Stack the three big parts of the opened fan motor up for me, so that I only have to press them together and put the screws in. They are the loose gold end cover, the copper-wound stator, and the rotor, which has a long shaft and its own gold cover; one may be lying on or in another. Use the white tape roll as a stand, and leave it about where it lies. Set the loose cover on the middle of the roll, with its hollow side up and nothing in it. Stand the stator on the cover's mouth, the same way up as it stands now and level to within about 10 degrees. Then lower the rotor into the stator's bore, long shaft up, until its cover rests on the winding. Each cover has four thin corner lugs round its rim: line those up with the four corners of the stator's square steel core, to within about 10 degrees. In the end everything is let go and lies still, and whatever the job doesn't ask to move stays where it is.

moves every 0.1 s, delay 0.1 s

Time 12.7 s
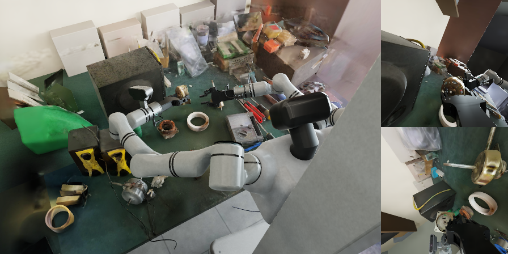C551 R507719466404528503522580443026e617694421 L490708462565526572575461447061e469681362

R488498496495500503500e497495505
R489498497495500503500e498494506
R490498498496500502500
R492499499497500502500
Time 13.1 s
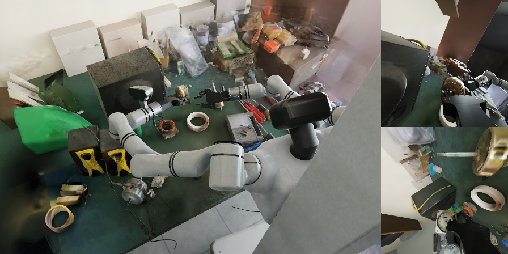C551 R503719465403525501519577439026e614693422 L490708462565526572575461447061e469681362

R492499498497500502500
R492499496496500502500
R491498496497500502500
R492499497497500502500
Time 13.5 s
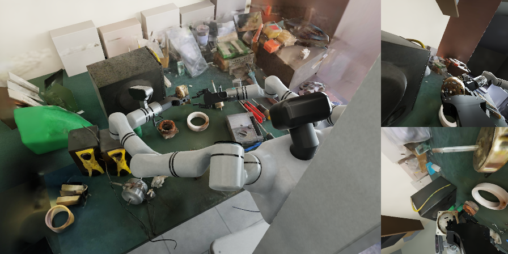C551 R501719464403523501517574436026e612692422 L490708462565526572575461447061e469681362

R495499498e500496504
R498499498e503497504
R501498502
R501499503
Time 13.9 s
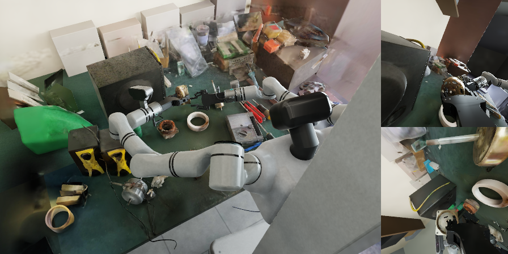C551 R499718463402522500517574434026e612691423 L490708462565526572575461447061e469681362

hold
hold
R493500497
R487499494499500499500
R487499491
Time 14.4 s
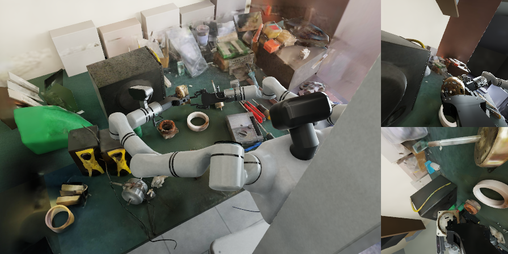C551 R497718463403523500517573434026e610690423 L490708462565526572575461447061e469681362

R489500493
R490501494
R491500493
R492500495e498495504
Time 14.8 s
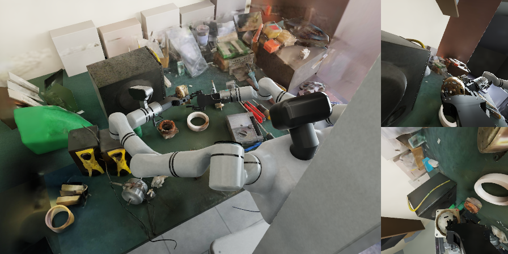C551 R493718461403523500517573434026e609690423 L490708462565526572575461447061e469681362

R493500495500499499500e498494505
R497498500
R497499500
R496500499
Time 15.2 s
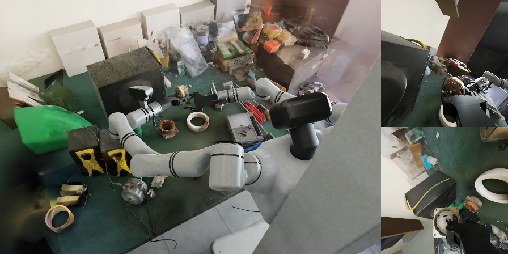C551 R491718459403524499518573434026e608689423 L490708462565526572575461447061e469681362

R496500498
R497500498
R498500499500500500474
R499500499500500501474
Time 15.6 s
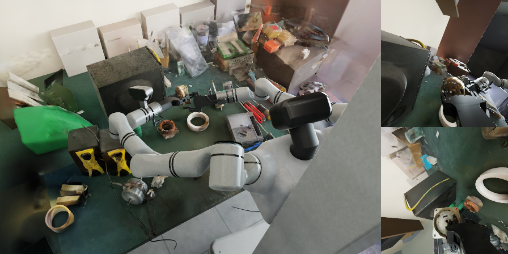C551 R490718459403524499518573434016e607688423 L490708462565526572575461447061e469681362

R499500499500500501485
Re501497504
Re502497504
hold
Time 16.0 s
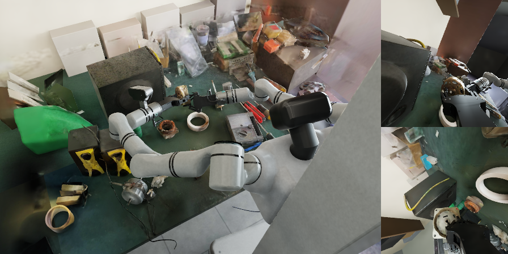C551 R490718459403523500518573434005e608688423 L490708462565526572575461447060e469681362

hold
hold
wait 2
L500499500500500500514
L500499500500500500505
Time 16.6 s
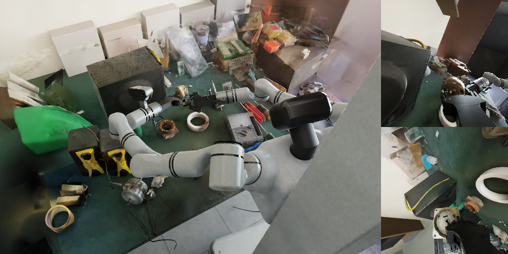C551 R490718459403523499518573434005e608688424 L490708462565526572575460447061e469681362

hold
hold
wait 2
R504501502502498498496 L495500496499500502500
R509503504505496496496 L491499492498500503500
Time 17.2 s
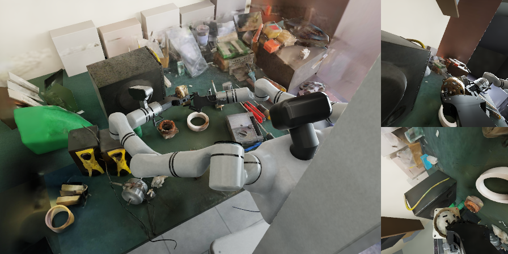C551 R491718459403524497520574436005e608687425 L489707461565527572575461447063e469680361

R512504508507496495496 L489499489497500504500
R511504508507497496496 L490500489497500504500
R508504506508497495496 L490501488497500504465
R507505505509496494496 L489502488496500504465
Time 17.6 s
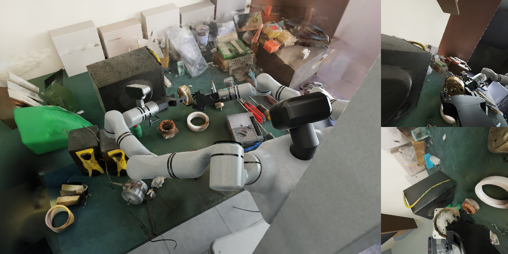C551 R495720460405531495529578445005e609684428 L485706457563533571577463448045e466677359

R506504505510495494496 L488502488495500505475
R504503504506497496496 L491501492497501504492
R505505504508496495496 L492505494496501505500
R507507505513493492496 L491509494493500507500
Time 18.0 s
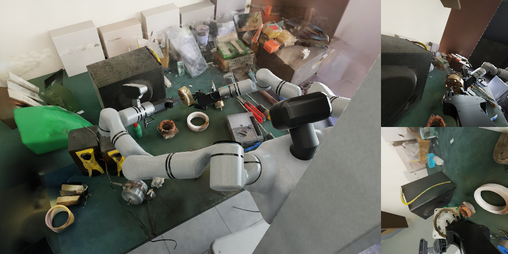C551 R496722461408539492539582458005e608680430 L482707454561541568579465450029e464674357

R508507507515492491496 L490509495493500509500
R507506506515492491496 L490509496493500510500
R508508506515492490496 L491510497493500509500
R507507506515492491496 L492511498494501509500
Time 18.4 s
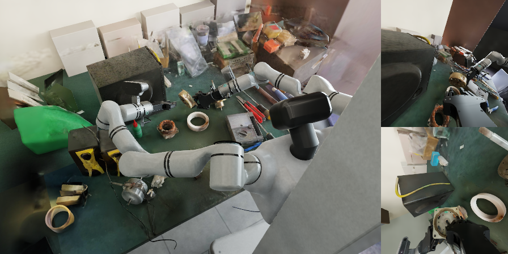C551 R499725462415551491552583478005e606675433 L478710453556553564583469453029e463671358

R507506507515492491496 L492512499493500509500
R508507506515492491496 L493511500493500509500
R508506507516492491496 L493510500493501510500
R508506506516492491496 L493511499493501510500
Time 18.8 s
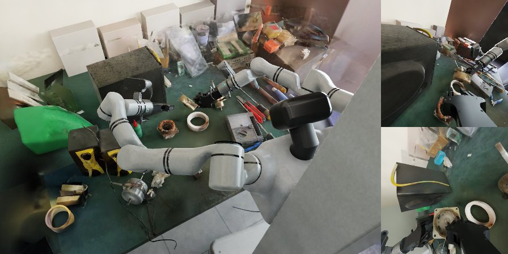C551 R502728464423564494564577503005e604670434 L476715452549566557586475455029e462667360

R507506506515492491496 L493510500493500509500
R507506507515492491496e495486503 L492511499493500509500
R507506507515492491496 L492510499494501509500
R506504508515492492496 L492511499493501509500
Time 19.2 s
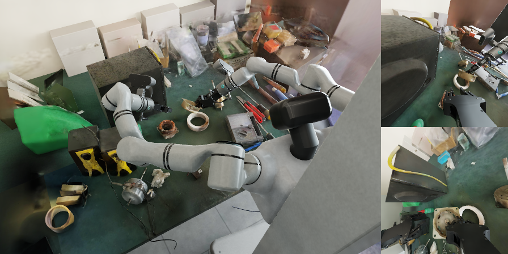C551 R505731465433574499571565527005e603666435 L473719452540576551588482457029e462663363

R506504508516492491496 L493511500493500509500
R507505507516492491496 L493510500493500509500
R505504507515492492496 L493510499493500509500
R506505507514493492496 L493509499494500508500
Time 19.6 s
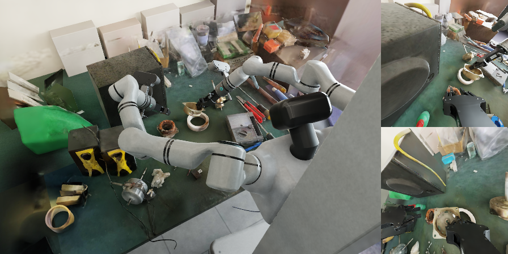C551 R508734467444582509574545550005e602662436 L470724452529586542590489459029e463660368

R503502505510495495496 L495507499496501506500
R503502505509495496496 L496506499496501505500
R504503507509496495496 L495508499495500505500
R504503505509496495496 L496508499495500506500
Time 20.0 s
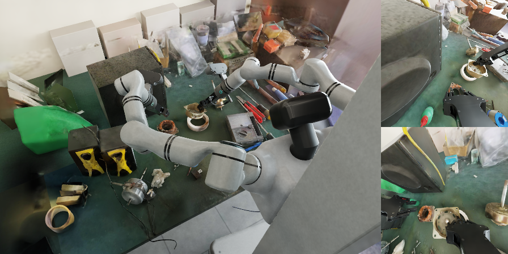C551 R510736468449585515573534559005e601661435 L468726452524590537591493459029e463658371

R501501503506497497496 L498506499497500504500
R501501503505497498496 L499505499498501503500
R502502504506497497496 L498506499497500503500
R502502503506497497496 L498506500497500503500
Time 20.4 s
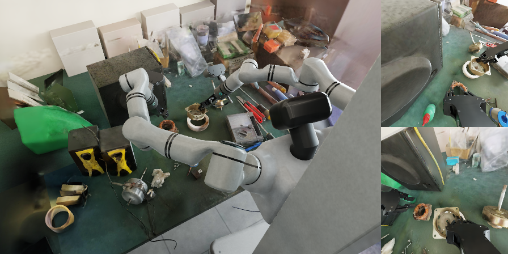C551 R511737469452586520572525565005e600660435 L468728452519592534591496459029e464658373

R501501503506497497496 L498506499498500502500
R501502502505498498496 L498506498498500502500
R501502502504498498496 L498506499497500502500
R500501501502498499496 L499504500
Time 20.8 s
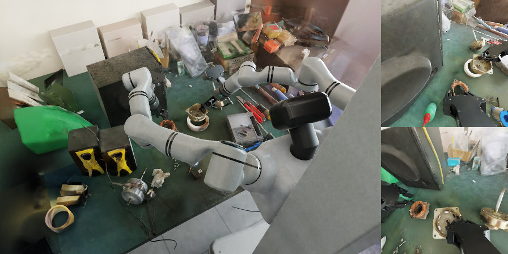C551 R512737469455586524570517569005e599659435 L467730451516594531591498459029e465658375

R500501502502499499496 L500503499499500502500
R500503501503499499496 L499505498
R500503501503499498496 L498505498498500502500
R500503501503498499496 L497505498498500502500
